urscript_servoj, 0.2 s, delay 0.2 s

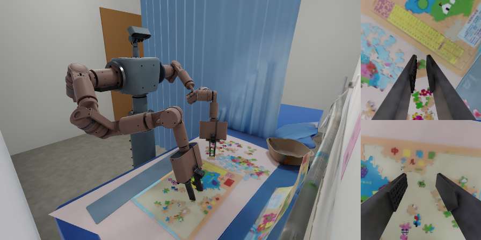R joints -31 69 48 -65 40 89 24, 625 -326 50, 30 0 -95, -1 -100 0, 50. L joints -142 -110 150 -51 -37 76 6, 555 -13 44, 15 -29 -94, -90 -44 -1, 15. Camera 882 -820 557, -52 78 -34, 83 56 0
servoj([-0.5405, 1.2075, 0.8463, -1.1273, 0.6898, 1.5595, 0.4219]) # right
rq_move(101) # right
servoj([-2.4842, -1.9168, 2.6100, -0.8860, -0.6461, 1.3215, 0.1048]) # left
rq_move(207) # left

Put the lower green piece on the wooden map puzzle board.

rq_move(99) # right
servoj([-2.3044, -1.9650, 2.6824, -1.1306, -0.4228, 1.4540, -0.2360]) # left
rq_move(217) # left
